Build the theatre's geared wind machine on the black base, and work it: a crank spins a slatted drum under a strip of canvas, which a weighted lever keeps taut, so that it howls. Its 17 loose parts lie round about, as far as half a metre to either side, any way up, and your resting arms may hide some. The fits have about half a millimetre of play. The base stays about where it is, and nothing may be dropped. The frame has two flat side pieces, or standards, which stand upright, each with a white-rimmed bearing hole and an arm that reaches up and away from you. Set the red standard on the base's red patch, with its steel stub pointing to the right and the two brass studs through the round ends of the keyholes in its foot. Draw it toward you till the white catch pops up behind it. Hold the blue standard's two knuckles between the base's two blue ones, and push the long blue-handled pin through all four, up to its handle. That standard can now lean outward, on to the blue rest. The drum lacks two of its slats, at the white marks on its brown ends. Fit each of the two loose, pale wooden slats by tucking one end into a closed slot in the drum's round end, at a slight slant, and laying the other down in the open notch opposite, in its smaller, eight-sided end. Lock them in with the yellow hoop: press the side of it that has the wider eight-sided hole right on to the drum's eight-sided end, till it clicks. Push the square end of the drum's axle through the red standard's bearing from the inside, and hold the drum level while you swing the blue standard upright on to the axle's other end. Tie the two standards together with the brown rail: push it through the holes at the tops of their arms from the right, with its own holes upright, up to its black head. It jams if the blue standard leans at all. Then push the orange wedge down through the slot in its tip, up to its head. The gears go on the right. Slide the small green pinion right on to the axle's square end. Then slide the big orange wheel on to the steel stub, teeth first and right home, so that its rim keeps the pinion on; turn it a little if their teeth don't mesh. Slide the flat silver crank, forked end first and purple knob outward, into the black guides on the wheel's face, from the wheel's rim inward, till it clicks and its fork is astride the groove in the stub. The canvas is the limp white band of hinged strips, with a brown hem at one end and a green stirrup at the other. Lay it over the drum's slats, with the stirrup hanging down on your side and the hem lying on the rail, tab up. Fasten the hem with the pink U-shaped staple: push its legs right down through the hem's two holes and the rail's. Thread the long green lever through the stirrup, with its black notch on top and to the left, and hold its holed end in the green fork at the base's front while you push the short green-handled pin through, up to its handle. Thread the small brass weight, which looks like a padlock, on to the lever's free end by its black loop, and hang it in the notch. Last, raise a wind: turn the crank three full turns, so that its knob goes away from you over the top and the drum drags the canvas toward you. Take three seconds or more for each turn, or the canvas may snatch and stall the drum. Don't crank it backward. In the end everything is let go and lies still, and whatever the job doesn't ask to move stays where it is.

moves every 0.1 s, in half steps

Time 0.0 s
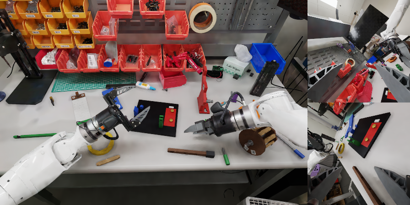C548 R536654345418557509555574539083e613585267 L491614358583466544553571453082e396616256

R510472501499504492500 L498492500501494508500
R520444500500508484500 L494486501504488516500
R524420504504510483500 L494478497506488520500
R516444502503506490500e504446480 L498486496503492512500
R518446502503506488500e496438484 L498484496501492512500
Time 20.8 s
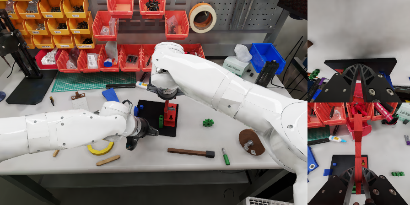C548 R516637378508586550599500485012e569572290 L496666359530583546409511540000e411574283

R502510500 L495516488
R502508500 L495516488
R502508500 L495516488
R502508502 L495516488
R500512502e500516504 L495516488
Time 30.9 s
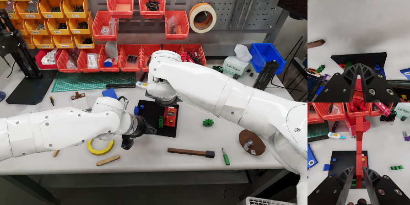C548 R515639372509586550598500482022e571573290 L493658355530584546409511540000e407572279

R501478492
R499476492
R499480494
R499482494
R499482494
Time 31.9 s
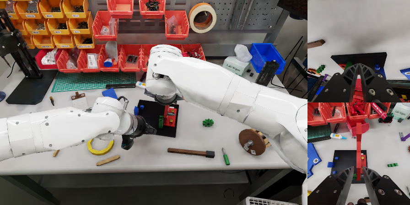C548 R514633369509586550598500482022e572570289 L493658355530584546409511540000e407572278

R502494502
R502494502
R500496502
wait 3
L490472499498494500500
L480444498496488498500
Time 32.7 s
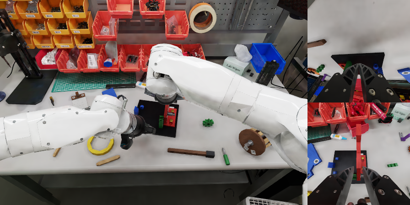C548 R514633369509586550598500482022e572570289 L492655355529584545408512537000e407571277

L478426502500486498500
L486452501500490498500
L488454499498490498500
L478444496496486500500
L476426502500486498500
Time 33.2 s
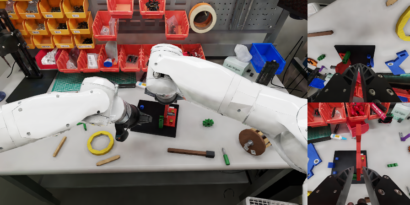C548 R514633369509586550598500482022e572570289 L487640354524585546404513526000e405566273

L484452504500492498500
L482452504500490498500
L476442500498486498500
L476426504498484498500
L484452504500488500500
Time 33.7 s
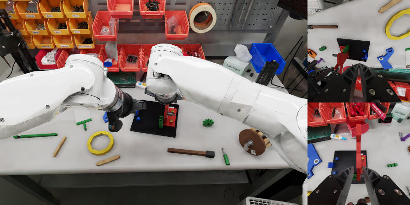C548 R514633369509586550598500482022e572570289 L482626353521586547402515515000e403562269

L484450504500490500500e500496496
L480442498498488498500e499494494
L476426504500484496500
L482452504500488498500
L476456502500488500500
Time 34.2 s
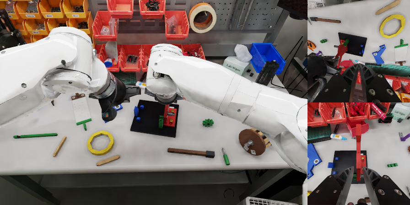C548 R514633369509586550598500482022e572570289 L477613352517587547401516505000e403560266

L464450498498484500500
L462446500500484498500
L449464497500484498500
L435478494500482498500
L433484495498482496500
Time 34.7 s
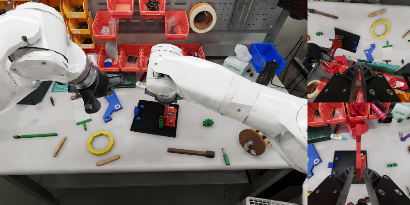C548 R514633369509586550598500482022e572570289 L464604351511587548402517490000e401560261

R483502490502498500529 L435492492498484496500
R464506477502496500529 L429498493500484498500e478512464
R451508469502492500516 L427502489500484498500e478514462
R468506477500494500500e488490499 L451504493498490500500
R465512487502490500500e488494499 L451504493498490498500
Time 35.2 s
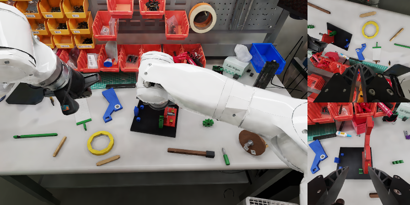C548 R507634365506585552599502485049e570569289 L449603349506587548404519479000e396564254

R457518494504486500500 L437500492500486498500
R445526489504482500500 L427500491500482498500
R465522491502488500500 L453500495500488498500e492508479
R461526496502486500500 L451500495500490498500e492508477
R450530503504480502500 L435502490498486500500
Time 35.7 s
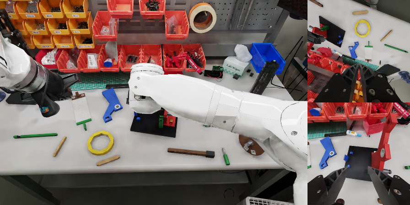C548 R495637365498583556600504498049e567571290 L434603346502587548407520468000e392569249

R441538498504476502500 L425502489498482498500
R465528495502486500500 L451500495500488498500
R461530496504486500500 L451508495500488498500
R446532501506480499500 L437516492500486498500
R440540498506476499500 L427522491500484498500
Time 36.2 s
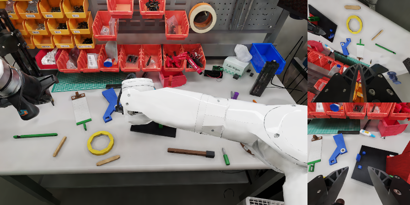C548 R482643366487579560599505515049e563574291 L419605344497587549412521457000e390574243

R440538500508478499500 L433534491500482498500
R441540498508478499500 L439544490500482498500
R440540498506478499500 L443550490500484498500
R466528497502486500500 L465534493498490498500e501486466
R466526497504488500500 L461538490498488498500e505454451
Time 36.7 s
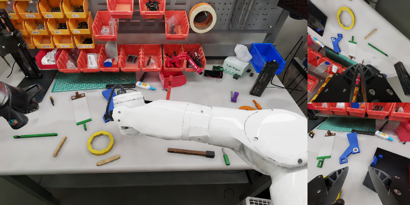C548 R469650368476575562595504532049e558579292 L407613343493587549418523447000e388577236

R454530501508484499500 L447544489500484500500
R447536497508482499500 L442550486498484500500
R461530496506486499500 L459538488498490500500e509466471
R468526497506488499500 L477518494498494500500e508472483
R470524499506488499500 L489506495
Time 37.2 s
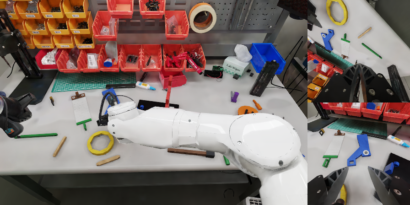C548 R459655368467570564590502544049e554582293 L398621341490587548423523441000e390569228

R474522499504490500500 L496500498
R478518498502494500500 L494498499
R482516498502494500500 L494500501
R483514496502494500500 L496500500
R488514497502496498500
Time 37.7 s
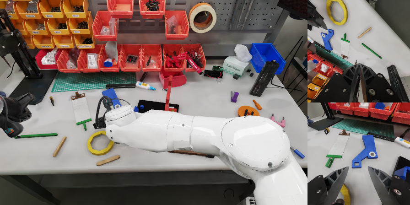C548 R454657369463568564587501549049e551584293 L398621341490587548423523440000e390569228

R486514497502496498500 Le504488496
R486514497502494500500 Le504488496
R490512497
R498510498
R498508496
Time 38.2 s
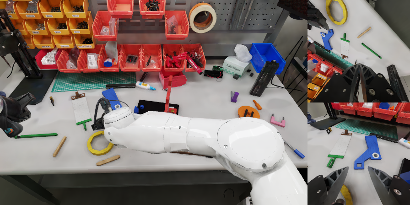C548 R451659369462567564586500551049e549585293 L397621341489587547423523440000e391568228

R500506496
R500506496
R500506498
R500506498
R500504498
hold
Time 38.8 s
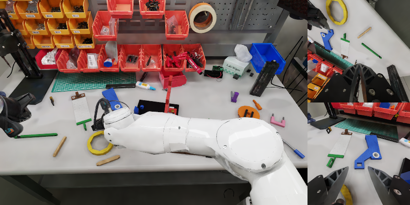C548 R451659369462567564586500551049e549586293 L398621341489587547423523440000e391568228

hold
R495518511
R492532523
R492538525
R492532521
R490524517
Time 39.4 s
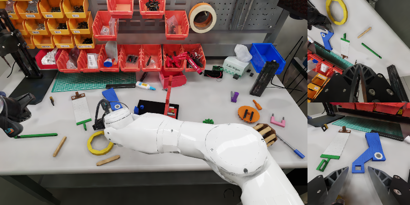C548 R450666374462567564586500551049e544590292 L398621341489587547423523440000e391568228

R489520515
R493512509500500500460
R498506502500500500460
R500500500500500500465
R500500500500500500467
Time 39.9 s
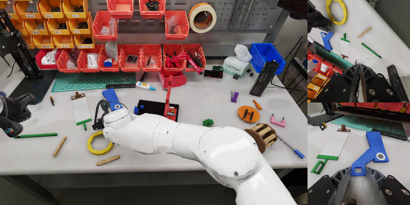C548 R448668375462567564586500551034e542592292 L398621341489587547423523440000e391568228

R502500500500500500467
R502500500500500500467
R502488498
R504474496
R511458487
R516448482e541480506
